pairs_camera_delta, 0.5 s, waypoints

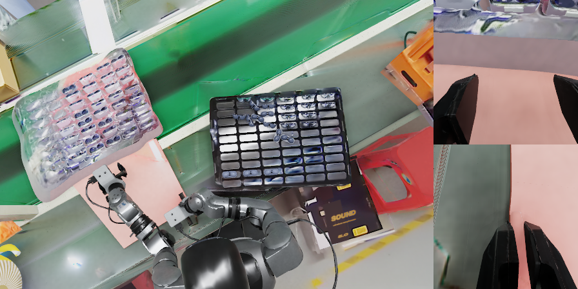R -144 244 1034, -58 44 69, -53 -84 9, 9. L -377 91 1051, -45 -52 73, 82 -55 12, 66. Camera 1084, -4 -20 -98

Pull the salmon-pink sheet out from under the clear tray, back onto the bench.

R: position x=-2 y=-1 z=-2 rotation rx=+1.1 ry=-1.4 rz=+0.4 grip=-9 | L: position x=-61 y=+71 z=-13 rotation rx=-3.4 ry=+1.4 rz=-9.4 grip=-20
